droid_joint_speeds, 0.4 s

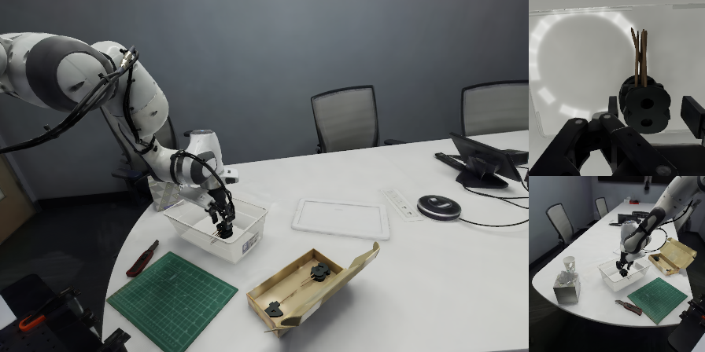R joints -1 59 6 -91 -13 151 17, 661 69 54, 0 0 -100, 8 100 0, 63. Camera 125 -531 631, 72 52 -46, 55 -83 -9

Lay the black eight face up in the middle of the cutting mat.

[0.00, -0.01, -0.01, -0.02, 0.00, 0.02, 0.01, 0.74]
